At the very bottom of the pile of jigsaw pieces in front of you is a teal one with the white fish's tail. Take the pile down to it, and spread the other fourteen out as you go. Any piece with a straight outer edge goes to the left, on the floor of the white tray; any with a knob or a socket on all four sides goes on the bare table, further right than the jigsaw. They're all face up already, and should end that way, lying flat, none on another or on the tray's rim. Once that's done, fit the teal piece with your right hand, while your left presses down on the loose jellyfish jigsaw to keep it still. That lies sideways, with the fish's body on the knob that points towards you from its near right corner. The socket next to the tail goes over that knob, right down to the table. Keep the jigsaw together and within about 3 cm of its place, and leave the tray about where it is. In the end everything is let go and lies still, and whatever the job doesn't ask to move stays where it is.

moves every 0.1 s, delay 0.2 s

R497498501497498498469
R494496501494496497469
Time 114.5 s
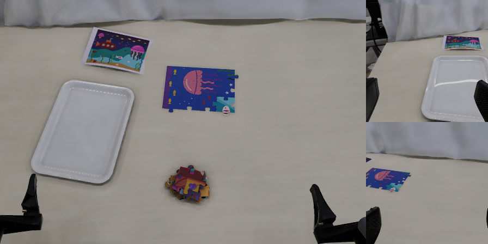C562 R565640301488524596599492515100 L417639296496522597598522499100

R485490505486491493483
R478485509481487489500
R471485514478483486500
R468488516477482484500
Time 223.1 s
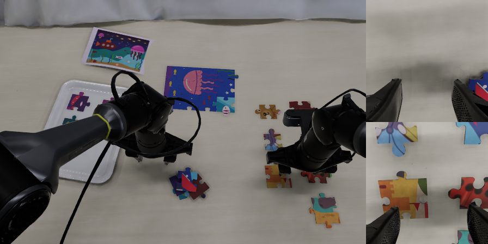C562 R561682316503600503600497502063 L482674318499600501598501482052

R498493503 L531516485500496498500
R498493504 L517518494500497499500
R498493504 L510516499
R498495503 L506512502
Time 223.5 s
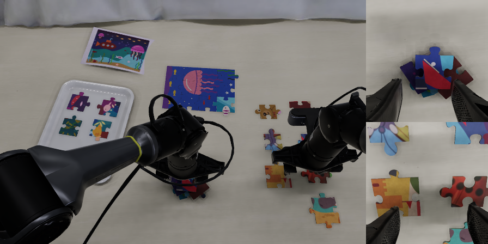C562 R562681316503600502600497503063 L495677310502600501599498485052

R499497501 L504509502
L503507501
L503506500
L502506500
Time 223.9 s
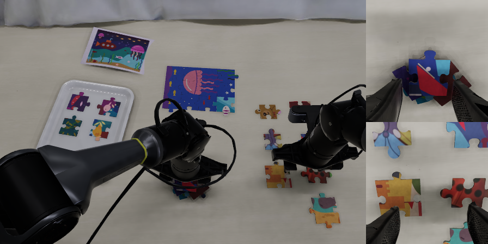C562 R562680317503600503600497503063 L497679310503600502599497486052

L502506500
L502505500
L502502500
hold
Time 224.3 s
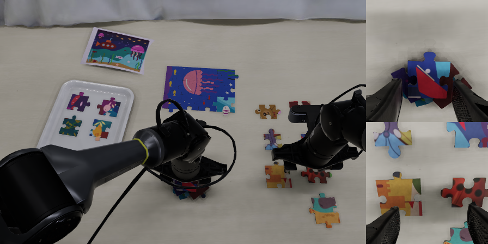C562 R562680317503600503600497503063 L497680310503600501599498486052

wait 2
L501501501
L501504501499501500500
L501506501
L501507501
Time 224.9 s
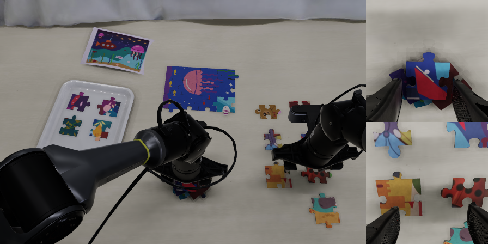C562 R562680317503600503600497503063 L497681310503600501599498487052

L501505501
L500504502
L500502502
hold
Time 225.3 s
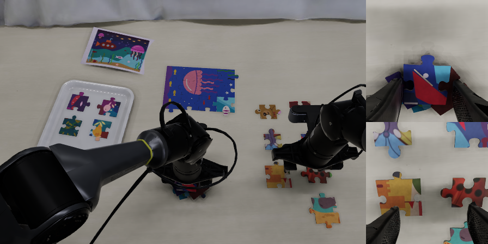C562 R562680317503600503600497503063 L497683310502600500599498487052

hold
hold
hold
L500500500500501500485
L500500500500501500485
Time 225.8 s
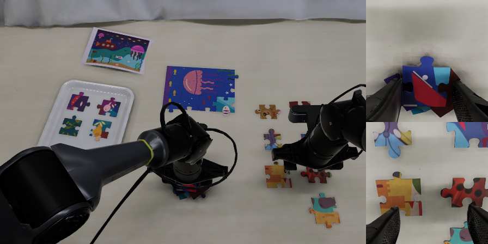C562 R562680317503600503600497503063 L497684310502600500599498486052

L500500500500500500492
L500500500500500500494
L500500500500500500494
L500500500500500500494
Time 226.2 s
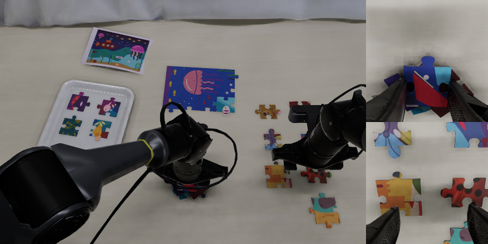C562 R562680317503600503600497503063 L497684310502600500599498486043

L500500500500500500504
hold
L500492500
L500484500
L499485500
L499488499
L498492499
L498493499
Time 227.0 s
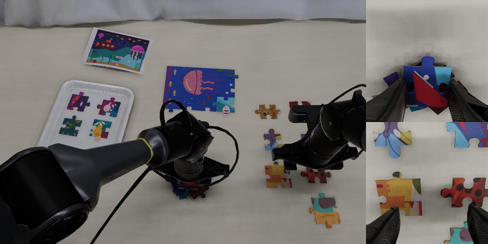C562 R562680317503600503600497503063 L498682310503600501599497486043

L498493499
L498493499
L499495499
L499497500
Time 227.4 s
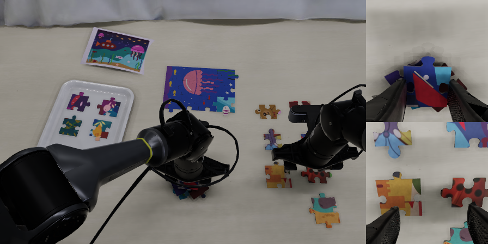C562 R562680317503600503600497503063 L498681310503600500599497485043

hold
hold
hold
hold
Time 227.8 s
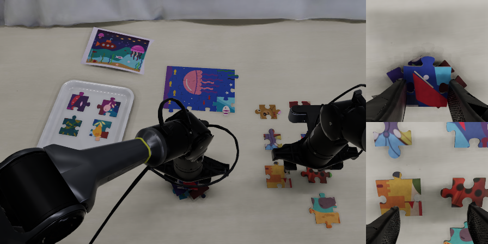C562 R562680317503600503600497503063 L498680310503600500599497485043

L490496503
L479493506501501499500
L452494511
L430499514501502500500
L418502517501503500500
L416504518502504500500
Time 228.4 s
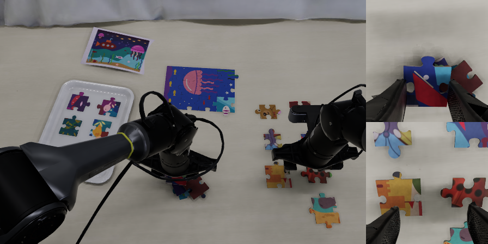C562 R562680317503600503600497503063 L488677312503600501599497485043

L417504518502504500500
L417504518502504500500
L416504518502504500500
L416505517502504500500
